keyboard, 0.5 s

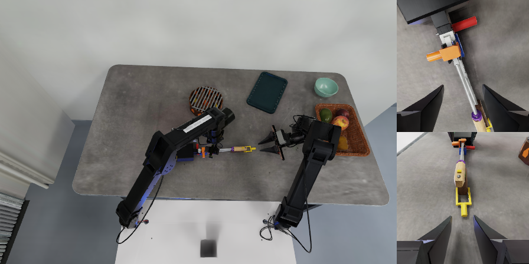R 320 953 457, -86 51 -8, -10 -1 99, 30. L 91 916 436, 8 100 -2, 26 -1 97, 53. Camera 979, 2 87 49, 100 -2 0

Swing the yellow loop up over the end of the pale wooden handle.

L> d12 r6 w3 i3 e19 l5
